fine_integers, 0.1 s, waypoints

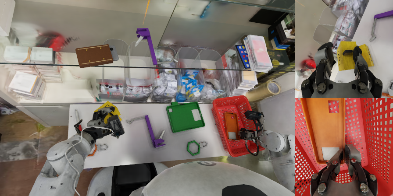R 257 -508 22, 34 -4 -94, -12 -99 0, 3. L 339 169 132, 70 -59 -41, -69 -41 -59, 44. Camera 139 197 855, 34 -23 -91, -7 -97 22
25746,-50757,2238,30708,-1862,5361,327,33862,16910,13176,-20094,16980,-17066,4444

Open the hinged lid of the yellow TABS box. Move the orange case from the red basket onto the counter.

25827,-50777,2318,30653,-1782,5376,0,36577,19290,13950,-22577,15127,-17846,4379
